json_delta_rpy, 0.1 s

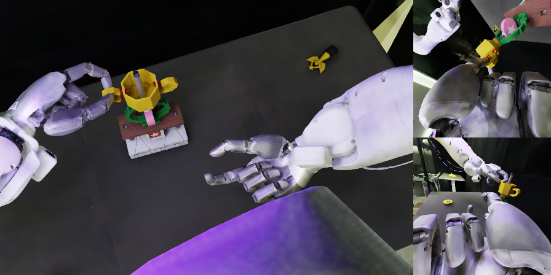R 360 -53 196, 33 91 25, 48 -39 78, 36, tips -32 -73 202, -27 -116 199, -14 -76 99, 6 -79 90, 22 -88 79. L 535 65 238, -7 -89 -45, 100 -8 0, 9, tips -40 87 192, -38 103 191, -18 73 100, 1 74 93, 22 80 85. Camera 187 29 789, 35 -14 -93, -37 -93 0

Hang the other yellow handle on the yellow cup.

{"right": {"grip": 0.41}, "left": {"position": {"x": 0.4, "y": 0.3, "z": -0.6}, "rotation": {"roll": -2.2, "pitch": 0.1, "yaw": -0.2}, "grip": 0.00}}
